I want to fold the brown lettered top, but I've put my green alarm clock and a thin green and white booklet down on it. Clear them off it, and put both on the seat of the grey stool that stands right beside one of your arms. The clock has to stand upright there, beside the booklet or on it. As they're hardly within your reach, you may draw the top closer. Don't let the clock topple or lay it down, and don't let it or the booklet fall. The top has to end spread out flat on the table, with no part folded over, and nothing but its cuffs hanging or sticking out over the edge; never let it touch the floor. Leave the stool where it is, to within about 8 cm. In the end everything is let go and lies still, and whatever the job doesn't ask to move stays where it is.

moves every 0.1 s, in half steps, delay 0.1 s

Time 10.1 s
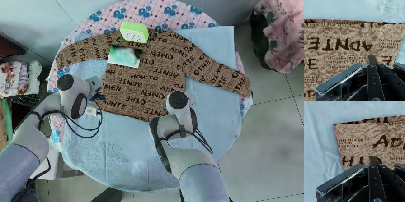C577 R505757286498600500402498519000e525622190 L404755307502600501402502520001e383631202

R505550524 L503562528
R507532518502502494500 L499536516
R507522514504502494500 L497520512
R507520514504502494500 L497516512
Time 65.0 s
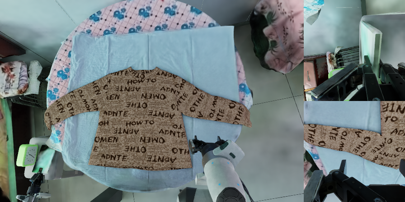C577 R537703252501589545400500502087e534604115 L267834196505531595499595469016e294697142

L500498506480500501513
L503506512470500501522
L503512518464500502516
L503520520458498504525
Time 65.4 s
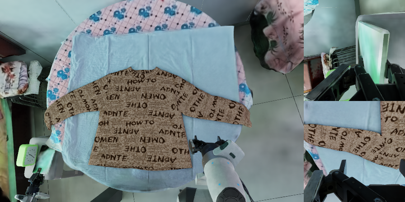C577 R537703252501589545400500502087e534604115 L267834196506541591498591459045e294692146

L501526520456498504513
L501526518462498504512
L499524512470496501500
L496518492482494501500
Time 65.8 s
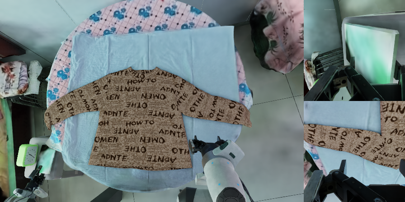C577 R537703252501589545400500502087e534604115 L268837198506558581495581442060e294685153

L491512470490494500500
L486508453496492500500
L483506441498492500500
L483490445500494500500
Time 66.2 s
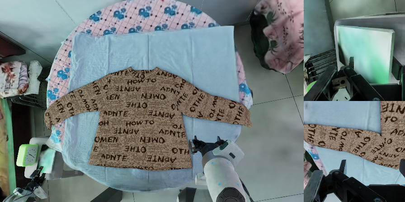C577 R537703252501589545400500502087e534604115 L268839193506563578496578437060e294684155

L486476453
L490442464
L493412474
L495384482504500500508
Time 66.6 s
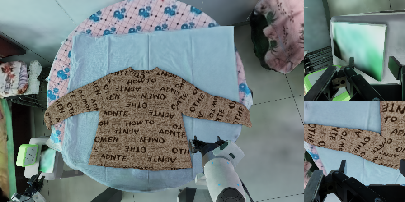C577 R537703252501589545400500502087e534604115 L267835186504563578497578437060e294679152

L495366488504500500508
L500358492504500500521
L502356494502498498514
L502376496502498498520
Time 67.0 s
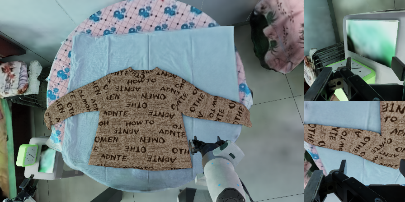C577 R537703252501589545400500502087e534604115 L266817184503562578495578438080e296664151

L502396500502498496508
L500434502502498494507
L498466504502498494500
L496488504502498494500
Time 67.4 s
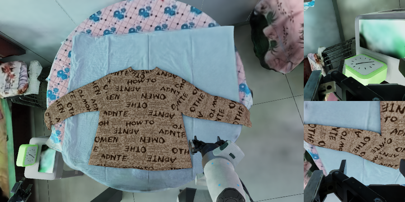C577 R537703252501589545400500502087e534604115 L267804183503562578494578438088e300652150

L492500504
L490502504
L486502505
L486504505
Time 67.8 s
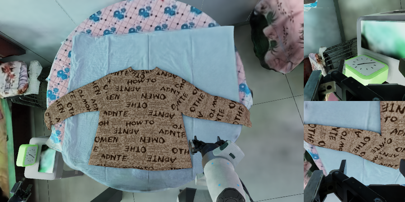C577 R537703252501589545400500502087e534604115 L268803183503561579496579439088e300651151

L486506505
L488508505
L492510502
L496510498
